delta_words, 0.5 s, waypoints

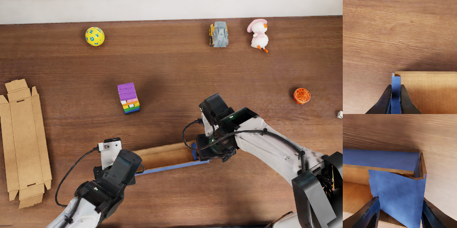R 100 846 206, -26 96 -6, 95 27 16, 45. L -157 849 180, -12 81 57, 98 2 18, 8. Camera 896, 0 93 37, 100 0 0

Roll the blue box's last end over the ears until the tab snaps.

R left 6 down 1 away 8 tipaway 3 cw 1 tipright 10 open 1 L right 2 tipaway 0 close 8
